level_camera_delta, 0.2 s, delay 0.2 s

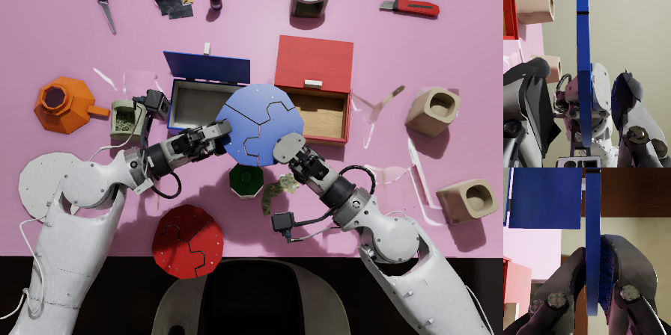R 51 744 172, -74 0 67, 0 -100 0, 7. L -46 746 197, 91 0 42, 0 -100 0, 38. Camera 925, 0 98 17, 100 0 0

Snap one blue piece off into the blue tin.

R500500500500500500493 L502500500500500500462
